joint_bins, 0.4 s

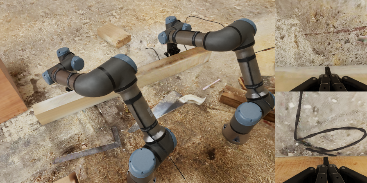R joints -77 -130 -75 -82 93 11, 659 -271 43, -28 -1 -96, 3 -100 0, 0. L joints -68 -129 -76 -81 96 20, 639 450 40, -29 -1 -96, 2 -100 1, 0. Camera -339 482 1147, 58 -27 -77, -42 -91 0

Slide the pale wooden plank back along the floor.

128 131 123 130 128 128 0 129 132 123 132 127 129 0
